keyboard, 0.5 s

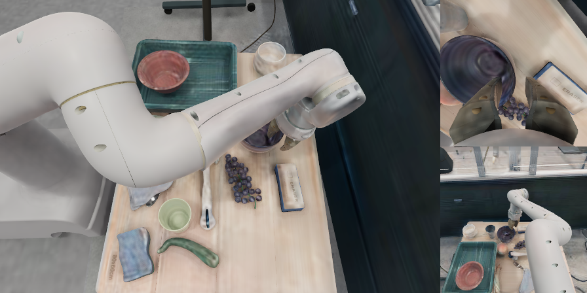R 161 666 355, -11 99 12, 67 16 -73, 47. Camera 768, 0 89 45, 100 -1 0

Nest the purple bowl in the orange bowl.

> a3 f21 w3 x3
